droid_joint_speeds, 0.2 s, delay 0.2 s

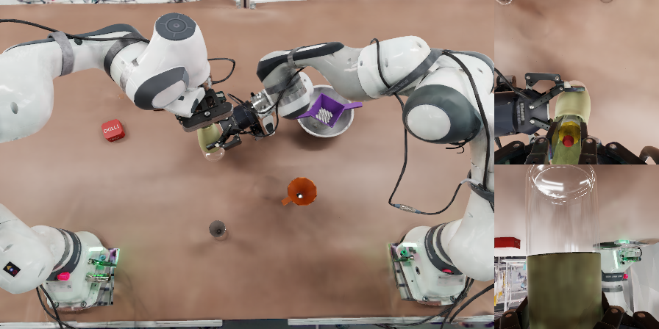R joints 28 45 23 -101 91 126 35, 331 140 137, -39 89 -23, -92 -40 0, 69. L joints -38 -2 -13 -127 -1 126 107, 333 126 252, -1 -2 -100, -40 92 -1, 25. Camera -82 9 1055, 33 0 -94, -1 -100 -1

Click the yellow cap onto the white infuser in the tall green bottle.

[0.00, 0.00, 0.00, 0.00, 0.00, 0.00, 0.00, 0.67, 0.01, 0.00, -0.01, 0.00, 0.00, 0.00, 0.00, 1.00]
